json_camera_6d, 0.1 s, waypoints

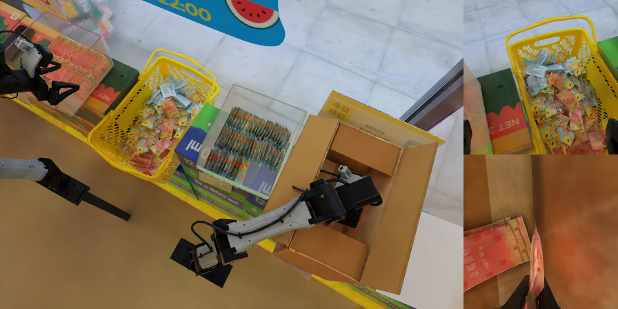R 306 154 806, 48 25 84, 80 27 -54, 6. L -465 -218 827, 60 -30 74, 67 69 -27, 96. Camera 1208, -1 -37 -93
{"right": {"position": [0.306, 0.154, 0.806], "rotation": [0.363, -0.929, 0.070, 0.797, 0.271, -0.539], "gripper": 0.006}, "left": {"position": [-0.465, -0.218, 0.827], "rotation": [0.431, -0.662, -0.614, 0.673, 0.688, -0.270], "gripper": 0.096}}

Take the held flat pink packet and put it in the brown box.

{"right": {"position": [0.304, 0.154, 0.814], "rotation": [0.376, -0.924, 0.064, 0.804, 0.292, -0.518], "gripper": 0.000}, "left": {"position": [-0.466, -0.218, 0.827], "rotation": [0.426, -0.664, -0.615, 0.678, 0.684, -0.269], "gripper": 0.097}}
